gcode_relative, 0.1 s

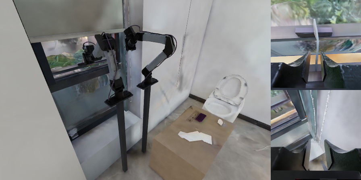R 260 -187 1272, 79 -46 -41, -50 -86 0, 34. L 520 129 1166, 96 -5 -27, -5 -100 -1, 24. Camera -634 633 1572, 60 -61 -52, -71 -70 0

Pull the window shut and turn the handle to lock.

T1 G91 G1 X0.0 Y0.0 Z0.0 A0.0 B0.0 C0.0 S35.0
T2 G91 G1 X0.1 Y1.6 Z-0.9 A0.0 B-0.1 C0.2 S0.0
